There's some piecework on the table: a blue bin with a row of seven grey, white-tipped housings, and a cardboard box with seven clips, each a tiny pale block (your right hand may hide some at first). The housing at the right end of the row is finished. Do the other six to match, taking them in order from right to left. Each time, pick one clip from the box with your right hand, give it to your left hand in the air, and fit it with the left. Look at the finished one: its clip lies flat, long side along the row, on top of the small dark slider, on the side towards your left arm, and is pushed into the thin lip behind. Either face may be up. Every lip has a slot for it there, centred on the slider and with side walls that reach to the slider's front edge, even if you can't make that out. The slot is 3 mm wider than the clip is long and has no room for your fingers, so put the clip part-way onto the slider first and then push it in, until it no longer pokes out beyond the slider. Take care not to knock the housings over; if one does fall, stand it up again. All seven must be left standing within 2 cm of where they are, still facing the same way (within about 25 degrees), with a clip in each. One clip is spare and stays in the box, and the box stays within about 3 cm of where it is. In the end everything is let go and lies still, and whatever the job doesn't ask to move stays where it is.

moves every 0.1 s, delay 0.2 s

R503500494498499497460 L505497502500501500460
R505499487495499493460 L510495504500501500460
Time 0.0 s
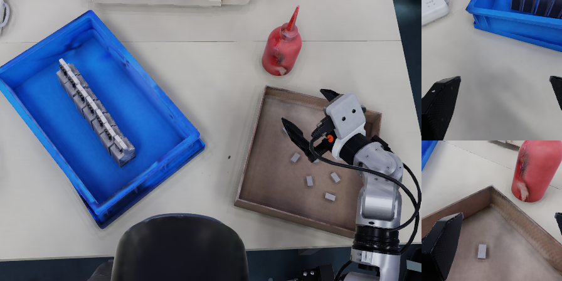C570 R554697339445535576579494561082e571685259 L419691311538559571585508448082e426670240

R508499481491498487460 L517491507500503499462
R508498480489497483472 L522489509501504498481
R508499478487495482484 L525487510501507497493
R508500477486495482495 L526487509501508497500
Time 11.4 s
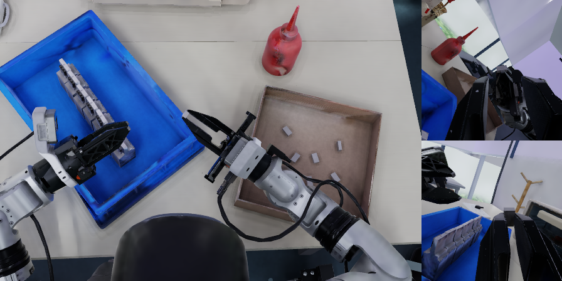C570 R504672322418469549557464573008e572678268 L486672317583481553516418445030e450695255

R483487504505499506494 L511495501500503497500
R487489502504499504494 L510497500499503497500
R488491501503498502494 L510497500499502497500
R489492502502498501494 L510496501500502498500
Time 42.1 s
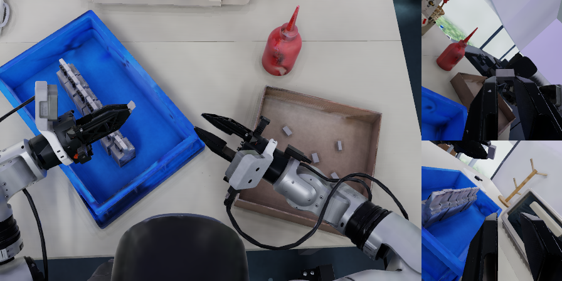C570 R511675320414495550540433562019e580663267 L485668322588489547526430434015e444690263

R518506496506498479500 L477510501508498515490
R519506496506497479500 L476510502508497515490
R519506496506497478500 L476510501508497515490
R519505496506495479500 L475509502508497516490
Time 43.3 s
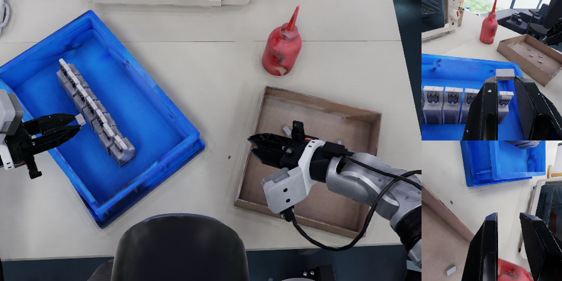C570 R531684315426555540466419548019e583644259 L467676319587522545550477416015e430678256

R524506498502490479500 L479516504508497514490
R524507497502489479500 L483519504507497511490
R524507498501489480500 L487520505505497509490
R523507497501488480500 L492521505503496506490
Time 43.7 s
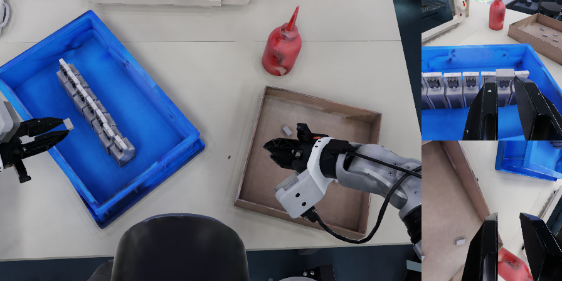C570 R538687314438571533441430540019e583643260 L462681320583530547551493414015e429677254

R523507498500488480500 L495521505502496505490
R523508497499488481500 L498522507501496503490
R523508497498487481500 L501523509500496503490
R524509497498487482500 L505519512500496502490
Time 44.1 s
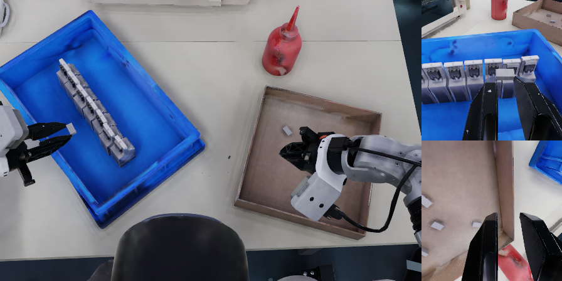C570 R545690312453585525420447529019e583645262 L462687320581533548551499414015e431680254

R523510496497486482500 L508514513500497502490
R523513495496486482500 L506508512500497501490
R521514496495486483500 L503506510500496502490
R519516496494486483500 L500504508500496501490
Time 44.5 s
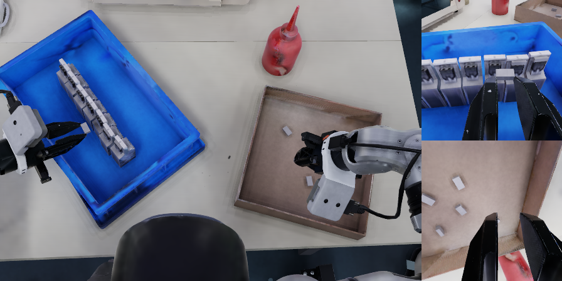C570 R552693311470594516407467515019e582647267 L467692323581533548551500414015e433682256

R518517496494486483500 L498503507500496501490
R514519496493486484500 L496501505500496501490
R511519498493487485500 L494501504499496501490
R507513499495492491500 L493501503500496501490
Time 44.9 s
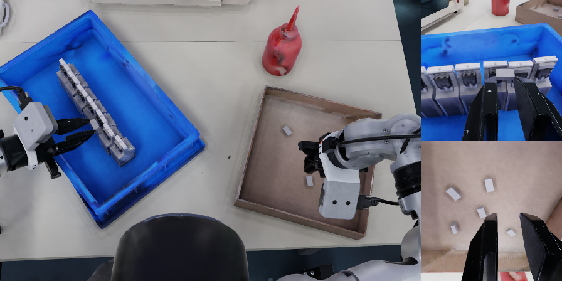C570 R557699310487599506401488499019e580650272 L469693325581533548551500414015e434683257

R506512499497497495500 L493501503500497501490
R504511499499499498500 L493500504500497501490
R502511500 L493500503500497501490
R501508501500499499500 L493500503500497501490
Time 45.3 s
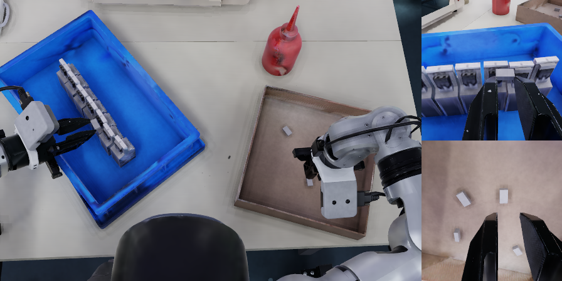C570 R559704310498600500401498489019e577652277 L470694325581534548551499414015e434683258

R500507502 L494500502
R500507501 L496501501
R500508501 L498501500
R500506501
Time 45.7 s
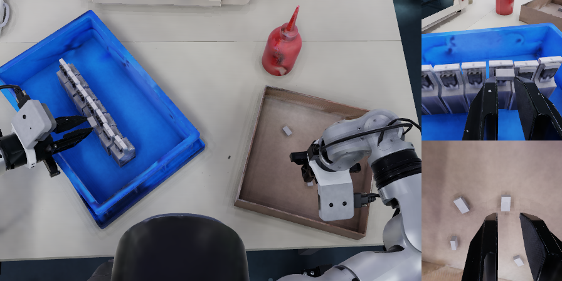C570 R559708309500600499401500487019e577655277 L468693326580534550553500415015e434683258

R500503501
hold
hold
hold
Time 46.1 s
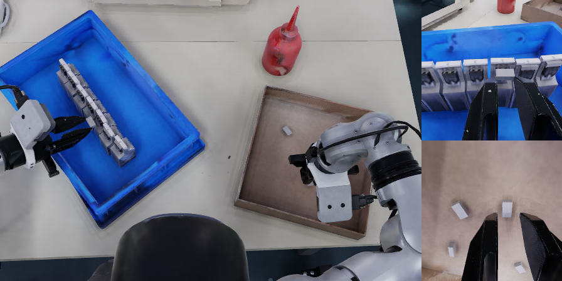C570 R559710309500600499401500487019e577656277 L468694326579535550554499416015e434683257

R500503500 L501500500
R501505500 L502500501
R501507500 L503501501
R501506501 L503501501
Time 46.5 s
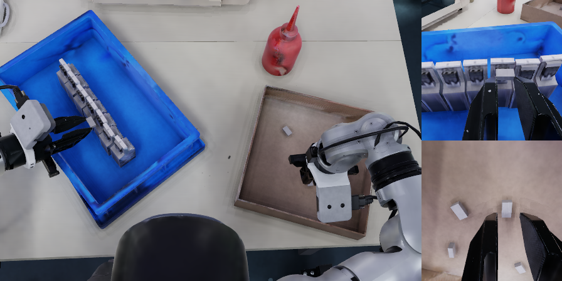C570 R559711309500600499401499488019e577657277 L468694326579535550554500416015e434683257

R500505501 L504500502
R500505501 L505500502
R500504500 L505500502
R500502500e501493500 L505500502
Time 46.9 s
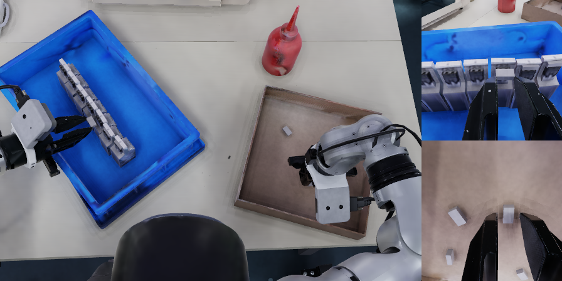C570 R559713309499600499401499488019e577658277 L468694326579535551554500416015e434683258

R500501501e501491500 L504499501
R502501500 L504499501
R501503497 L504499501
L504500501
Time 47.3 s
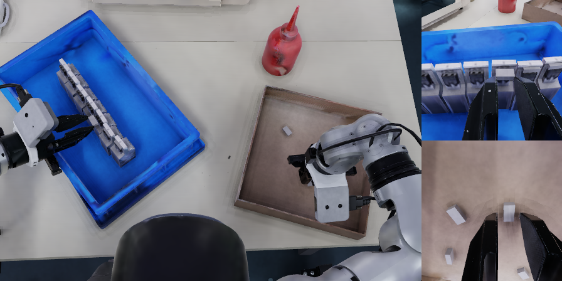C570 R559713310499600500401499488019e577657277 L469694327579535551554500416015e434683258

L503500501501500500508
L503500501
R501501499500500500481 L503500501
R501501499500500500481 L503500501
